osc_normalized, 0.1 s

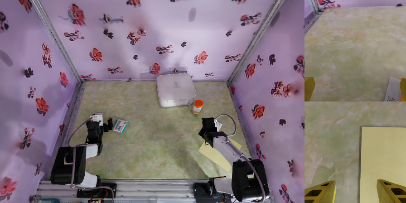R 301 -328 47, 44 -28 -85, -57 -82 -3, 45. L 387 337 75, 91 13 -40, 11 -99 -6, 93. Camera -83 17 985, 55 0 -83, 0 -100 0

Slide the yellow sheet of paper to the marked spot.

[-0.009, 0.001, -0.015, 0.008, 0.010, -0.012, 0.03, 0.000, 0.000, 0.000, 0.000, 0.000, 0.000, -1.00]
